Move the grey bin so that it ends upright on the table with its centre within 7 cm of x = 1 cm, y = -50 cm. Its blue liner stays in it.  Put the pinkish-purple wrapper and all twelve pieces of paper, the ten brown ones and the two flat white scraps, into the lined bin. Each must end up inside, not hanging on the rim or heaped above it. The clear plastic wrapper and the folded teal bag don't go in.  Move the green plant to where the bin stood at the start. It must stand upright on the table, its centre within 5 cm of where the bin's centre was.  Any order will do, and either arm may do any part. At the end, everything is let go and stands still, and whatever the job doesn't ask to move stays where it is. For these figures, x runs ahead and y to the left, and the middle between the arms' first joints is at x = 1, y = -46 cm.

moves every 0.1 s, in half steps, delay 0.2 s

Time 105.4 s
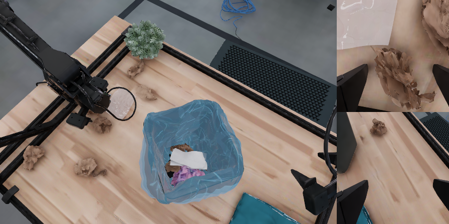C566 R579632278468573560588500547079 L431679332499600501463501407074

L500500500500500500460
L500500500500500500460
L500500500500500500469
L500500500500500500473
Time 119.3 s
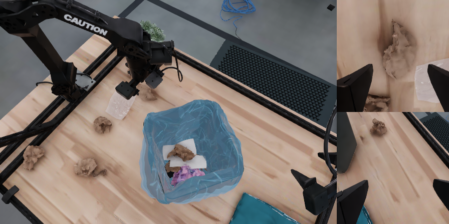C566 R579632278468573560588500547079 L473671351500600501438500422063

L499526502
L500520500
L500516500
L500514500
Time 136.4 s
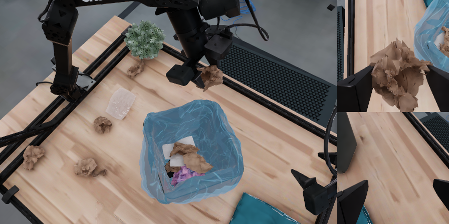C566 R579632278468573560588500547079 L522616324541586471438504422056

L483488424496494494500
L486500430497494496500
L492500458
L495510457
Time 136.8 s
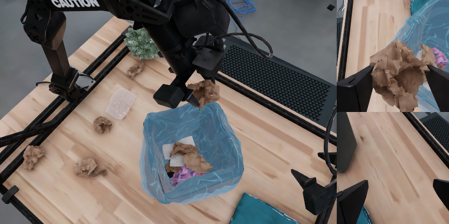C566 R579632278468573560588500547079 L517609306549583472443505418056

L496520446498498499500
L493530429499498502500
L497520458
L498528463501500507500
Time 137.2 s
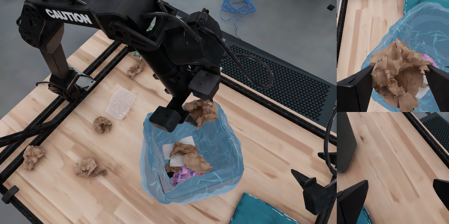C566 R579632278468573560588500547079 L516612297549582471443505418056

L503540459502498510500
L499548448502500510500
L499532466504498506500
L503526477502498505500
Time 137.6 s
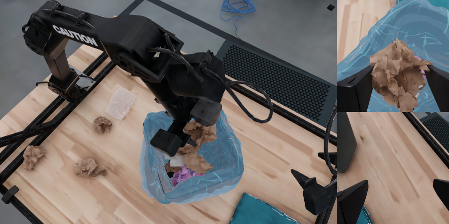C566 R579632278468573560588500547079 L516619288545585472444503417056

L504528479
L502530479500500504500
L500524482
L502518487501500503500
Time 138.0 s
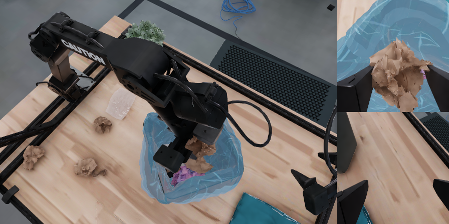C566 R579632278468573560588500547079 L516626282542587474445502417056

L503514490
L502510492
L501510494499498502500
L501510494
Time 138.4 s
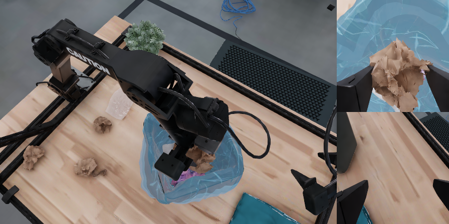C566 R579632278468573560588500547079 L516629280541588474444502417056

L501506494
L501508494
L501508494501500503500
L499504497
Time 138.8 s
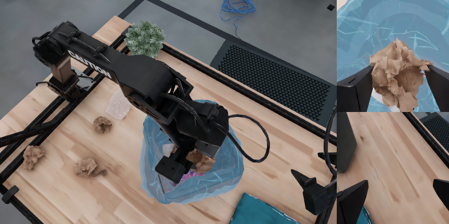C566 R579632278468573560588500547079 L516631279540588474445501417056

hold
hold
hold
hold
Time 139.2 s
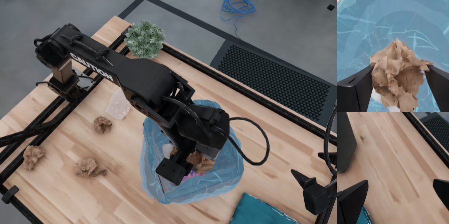C566 R579632278468573560588500547079 L516632279539588475445501416056

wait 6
L500498500500500500524
L500496500500500500524
L488472505497490501516
L475452510495478504500
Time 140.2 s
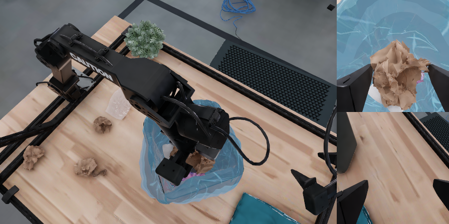C566 R579632278468573560588500547079 L516631278540588475445501416077

L450440510494468504500
L436438512495462502500
L429454507498466504500
L431466503500472504500
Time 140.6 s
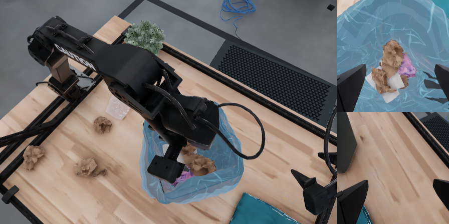C566 R579632278468573560588500547079 L508620280543588480462497407079

L431472503502476505500
L429484502502478505500
L428492501503480504500
L428498501503482504500
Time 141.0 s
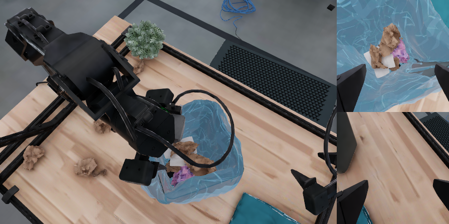C566 R579632278468573560588500547079 L496614280543589487478497403079

L454498501501490503500
L454510501500492504500
L444524501502492505500
L429528498501490507500
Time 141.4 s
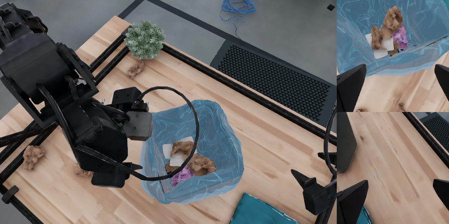C566 R579632278468573560588500547079 L484613281543590493488497401079

L457518501500494504500
L461524502499496506500
L452538502500494509500
L439548500499494511500
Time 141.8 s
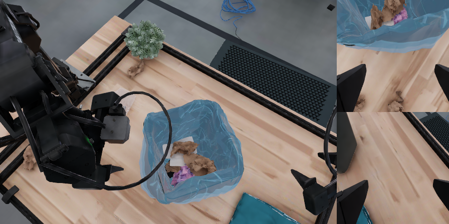C566 R579632278468573560588500547079 L473617281540591495493497400079

L462532501499496506500
L465532502500496509500
L455542504502496514500
L443554502503496517500
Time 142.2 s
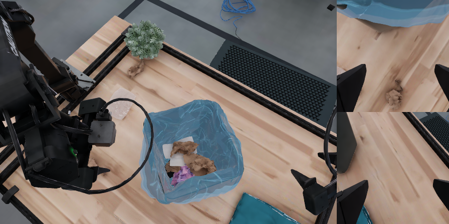C566 R579632278468573560588500547079 L464624281535593496497497400079

L463534502502496510500
L465532502502496510500
L454542501501496516500
L444554501503496521500
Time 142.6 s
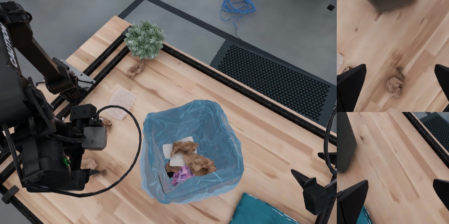C566 R579632278468573560588500547079 L455633282527596498501498400079

L464534500503496513500
L466534501501496512500
L454544501500496513500
L447550502501496516500
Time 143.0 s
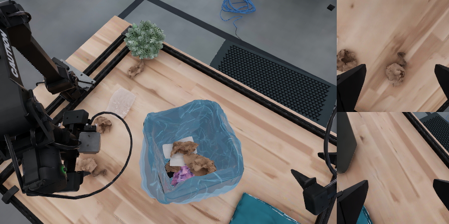C566 R579632278468573560588500547079 L447640282518598500503499400079

L463534502501496512500
L472528502500498509500
L474528503500498509500
L474526503500498509500
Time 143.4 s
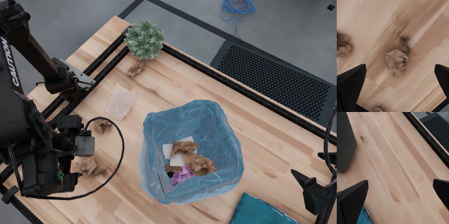C566 R579632278468573560588500547079 L438648282509600500506500400079

L479520503499498506500
L483518503
L487514500500500504500
L490512502
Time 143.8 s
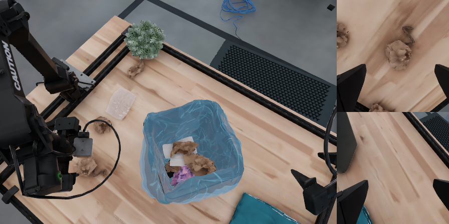C566 R579632278468573560588500547079 L433653283504600500507499400079

L491510500
L491510500500500504500
L493508501
L494508504
